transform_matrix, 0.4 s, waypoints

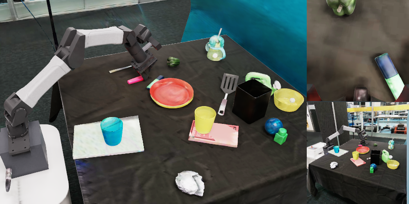R 550 205 14, 49 8 -87, 17 -99 1, 44. Camera 175 -959 805, 27 74 -61, 94 -34 0
matrix: 0.855 0.172 0.489 0.550 0.153 -0.985 0.078 0.205 0.495 0.008 -0.869 0.014; gripper: 0.044

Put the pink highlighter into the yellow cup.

matrix: 0.850 0.154 0.505 0.556 0.133 -0.988 0.077 0.204 0.510 0.002 -0.860 0.013
